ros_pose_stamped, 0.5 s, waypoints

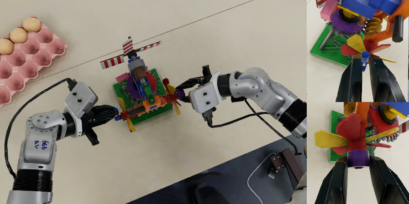R 337 -87 110, 31 73 -61, 87 5 49, 24. L 338 80 146, 11 -83 -54, -91 -31 29, 8. Camera 141 53 829, 26 -9 -96, -33 -94 0
right_pose: {position: {x: 0.3365, y: -0.0875, z: 0.1101}, orientation: {x: -0.541, y: -0.715, z: -0.430, w: 0.111}}
right_gripper: {position: 0.0238}
left_pose: {position: {x: 0.3381, y: 0.0797, z: 0.1459}, orientation: {x: 0.751, y: -0.455, z: 0.300, w: 0.373}}
left_gripper: {position: 0.0082}

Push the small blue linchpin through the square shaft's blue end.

right_pose: {position: {x: 0.3366, y: -0.0875, z: 0.1100}, orientation: {x: -0.541, y: -0.714, z: -0.429, w: 0.111}}
right_gripper: {position: 0.0000}
left_pose: {position: {x: 0.3363, y: 0.0800, z: 0.1429}, orientation: {x: 0.748, y: -0.460, z: 0.308, w: 0.367}}
left_gripper: {position: 0.0000}
